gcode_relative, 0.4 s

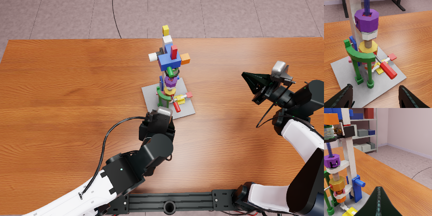R 380 -247 267, 63 77 0, 77 -63 -2, 0. L 256 21 220, 85 -31 -42, -32 -95 3, 46. Camera 58 35 795, 37 -1 -93, -2 -100 1

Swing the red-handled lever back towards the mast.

T2 G91 G1 X-0.3 Y0.5 Z-0.3 A0.0 B-0.2 C0.2 S45.9
